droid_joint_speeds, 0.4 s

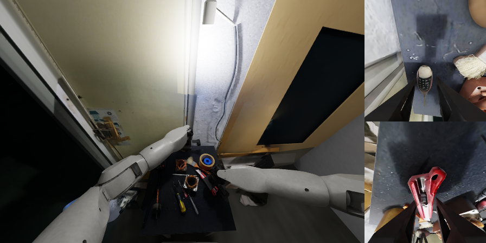R joints -55 -50 95 113 71 43 50, 418 -103 27, 14 12 -98, -55 83 2, 40. L joints 50 19 -66 -67 -33 42 76, 664 30 35, 8 1 -100, -100 0 -8, 44. Torso joints -304. Base. Camera 155 60 751, 76 0 -65, 0 -100 0

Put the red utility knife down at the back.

[-0.11, -0.06, -0.24, 0.21, -0.85, -0.56, 0.81, 1.00, 0.17, 0.28, 0.00, -0.59, -0.09, -0.22, 0.42, 0.51, 0.000, 0.000, 0.000, 0.000]
